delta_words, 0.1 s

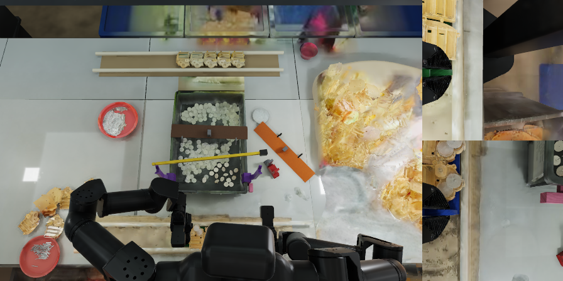R 207 1314 78, 0 97 25, 100 0 1, 8. L -113 1313 36, 0 87 -50, -100 0 -1, 8. Camera 1389, 0 94 35, 100 0 0

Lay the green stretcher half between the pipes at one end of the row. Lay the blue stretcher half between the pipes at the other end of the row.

R right 0 tipaway 0 close 8 L left 2 tipaway 0 close 8
